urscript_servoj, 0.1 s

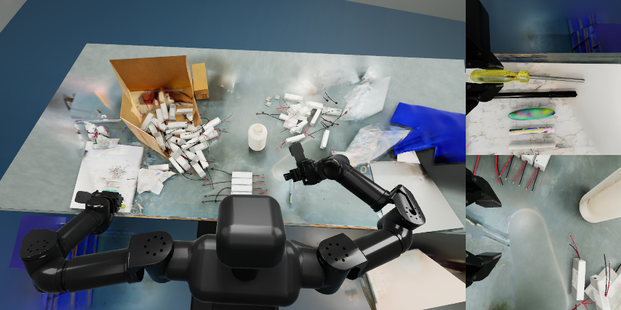R joints -56 -65 75 -114 -116 56 -46, 383 -239 111, 24 10 -97, 39 -92 0, 69. L joints -63 104 -112 -110 165 -15 45, 201 595 41, 1 21 -98, 100 -4 0, 21. Camera 37 37 1213, 36 1 -93, 5 -100 1
servoj([-0.9783, -1.1366, 1.3005, -1.9861, -2.0231, 0.9779, -0.8018]) # right
rq_move(90) # right
servoj([-1.1004, 1.8078, -1.9475, -1.9177, 2.8745, -0.2645, 0.7795]) # left
rq_move(206) # left

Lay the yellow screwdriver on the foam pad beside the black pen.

servoj([-1.1592, 1.8124, -2.0026, -1.9164, 2.8614, -0.2635, 0.7885]) # left
rq_move(255) # left
